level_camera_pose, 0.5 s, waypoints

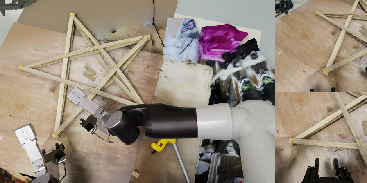R -176 903 255, -55 76 35, 58 4 82, 34. L -287 887 136, -27 79 56, 90 -1 44, 40. Camera 987, 0 93 36, 100 0 0
R456726314445576535558504582034 L428722284473579556590499544040

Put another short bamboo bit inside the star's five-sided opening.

R488738275472595515551501586034 L428722284473579556590500544040
